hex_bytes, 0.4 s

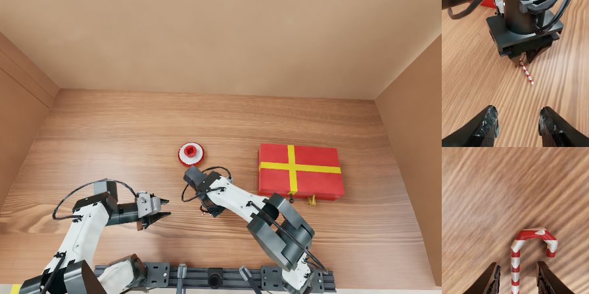R -32 848 179, 0 100 -1, 62 0 -78, 29. L -181 731 146, 83 50 22, 26 0 -97, 27. Camera 862, 0 89 45, 100 1 0

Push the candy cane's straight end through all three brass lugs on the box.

7E98038047F87F17FFFFF800800800800800800B7A
